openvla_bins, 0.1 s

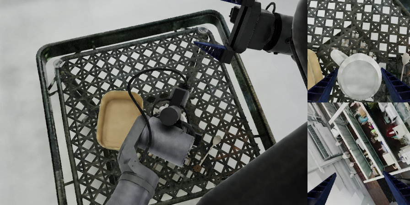R 111 -178 753, -96 -16 -21, -24 84 48, 103. L 56 68 965, 18 -6 98, 93 33 -15, 93. Camera 958, 0 -40 -92

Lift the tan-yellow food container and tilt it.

128 128 128 128 128 128 255 127 129 120 128 128 128 253
